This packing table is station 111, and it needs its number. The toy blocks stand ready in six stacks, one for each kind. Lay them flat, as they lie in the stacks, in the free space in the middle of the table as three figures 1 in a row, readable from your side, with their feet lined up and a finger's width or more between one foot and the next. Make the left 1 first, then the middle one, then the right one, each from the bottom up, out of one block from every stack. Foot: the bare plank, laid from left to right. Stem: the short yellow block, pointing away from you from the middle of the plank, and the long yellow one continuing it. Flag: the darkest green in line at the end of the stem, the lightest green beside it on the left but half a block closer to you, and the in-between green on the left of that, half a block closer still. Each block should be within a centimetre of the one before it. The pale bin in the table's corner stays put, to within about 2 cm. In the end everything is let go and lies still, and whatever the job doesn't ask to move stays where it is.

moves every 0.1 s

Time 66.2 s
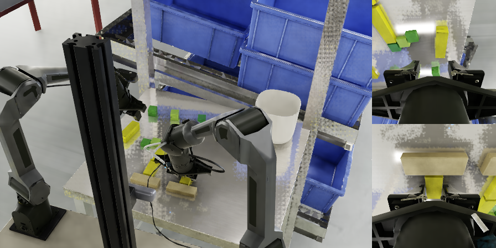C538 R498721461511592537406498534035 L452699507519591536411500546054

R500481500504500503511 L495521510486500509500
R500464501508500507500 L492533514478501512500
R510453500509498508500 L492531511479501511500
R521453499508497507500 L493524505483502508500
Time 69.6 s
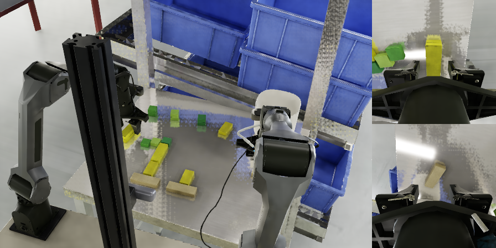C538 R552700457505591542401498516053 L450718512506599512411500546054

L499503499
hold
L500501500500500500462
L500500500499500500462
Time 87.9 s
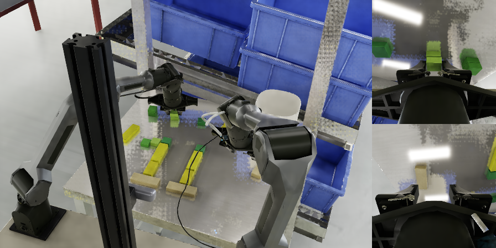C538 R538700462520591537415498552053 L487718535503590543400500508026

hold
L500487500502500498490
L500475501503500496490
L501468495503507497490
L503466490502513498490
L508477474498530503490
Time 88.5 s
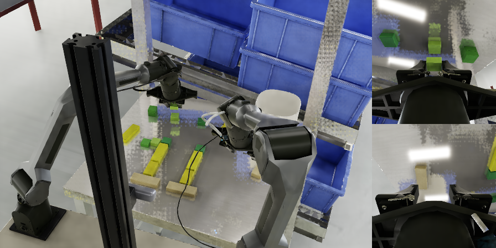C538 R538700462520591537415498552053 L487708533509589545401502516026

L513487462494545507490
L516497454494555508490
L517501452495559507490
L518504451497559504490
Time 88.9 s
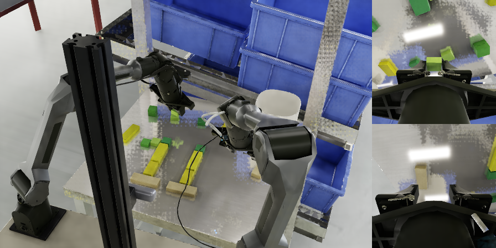C538 R538700462520591537415498552053 L490706520521593528427496568026

L519504451498559500490
L520504451500558496490
L521503450501558493490
L521503450503556490490
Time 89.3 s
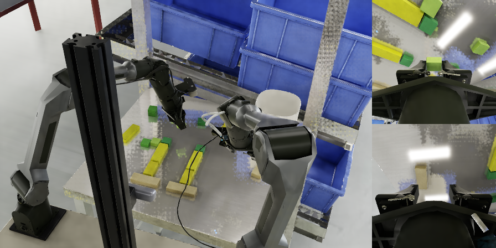C538 R538700462520591537415498552053 L493708505534594508484497599026

L522502449504555487490
L519507458502542488490
L517512467499529491490
L514519478496514495490
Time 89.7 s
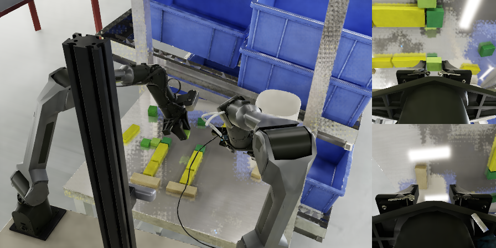C538 R538700462520591537415498552053 L496709495542591495531492595026

L511526485493506498490
L509531488491501500490
L508531488491499501490
L509524489492498499490
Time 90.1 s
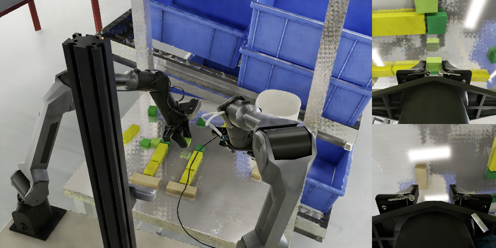C538 R538700462520591537415498552053 L497717494539591491534495594026

L511519488493498498490
L510513488493498497490
L509510487494499497490
L508507487494499497490
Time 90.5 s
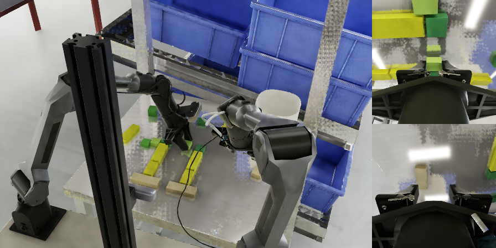C538 R538700462520591537415498552053 L497719494540591490534495594026

L508507488494499498490
L508506488493498498490
L507506488493498498490
L506504490494499498490
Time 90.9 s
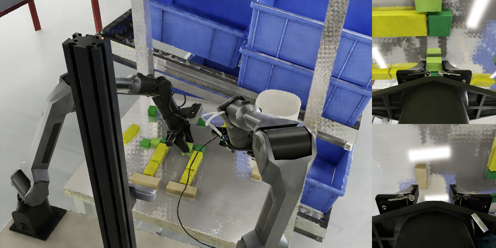C538 R538700462520591537415498552053 L498720493541591488533498594026

L504502492496499498490
L502501495
L501501497
hold
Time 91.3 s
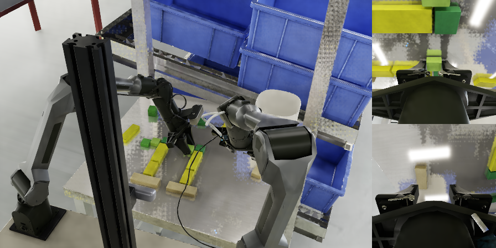C538 R538700462520591537415498552053 L499721491542590486532500595026

hold
hold
L500499501500500500517
L499499501500500500517
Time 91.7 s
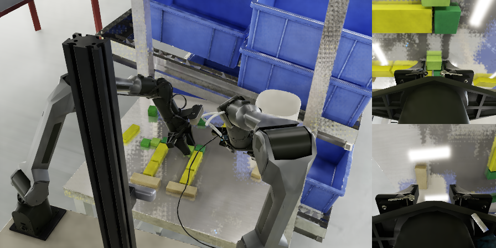C538 R538700462520591537415498552053 L499721491542590486533500595036

L500485501503500498511
L500471501505500496500
L496462507505495496500
L493459513504490497500
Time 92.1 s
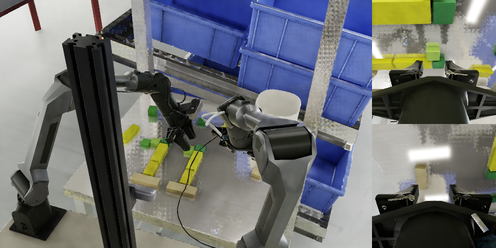C538 R538700462520591537415498552053 L500715491545589489532496595042

L481469530499474502512
L470478544494462507512
L463486556492452509507
L461489559492449510500
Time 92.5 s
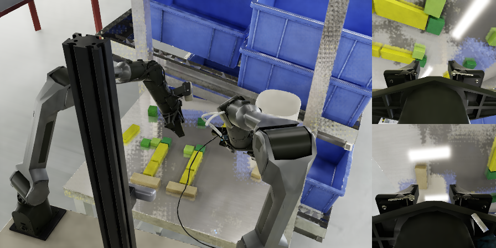C538 R538700462520591537415498552053 L492707503540592501492502600054

L461494559493447509500
L461498559494447509500
L460500559496445507500
L459500560499445507500
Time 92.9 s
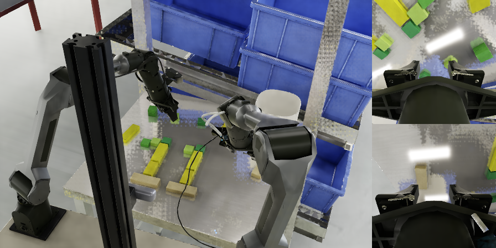C538 R538700462520591537415498552053 L481708520526596513437507578054

L458500561502444505500
L457500561504443504500
L464499550505455503500
L471497539505467503500
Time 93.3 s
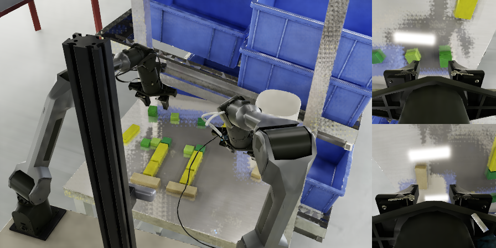C538 R538700462520591537415498552053 L472710534513597522406504535054

L480495525505483503500
L487493516505492503500
L490491512505497503500
L491490511505498503500
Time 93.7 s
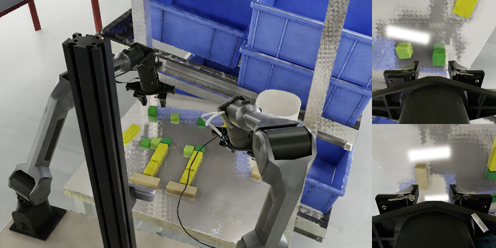C538 R538700462520591537415498552053 L470711538509597524403504522054

L490490511505498503500
L490491511505498503500
L492493509505499503500
L495494506503499502500
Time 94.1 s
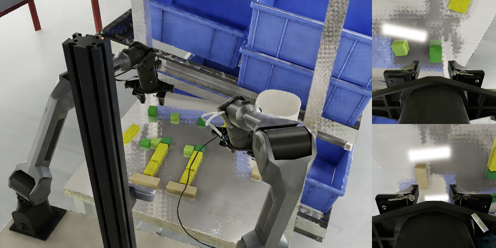C538 R538700462520591537415498552053 L468710540506596527402500521054

L498495503
L499496502
hold
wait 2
R506506503496501500500 L500509500501501499500
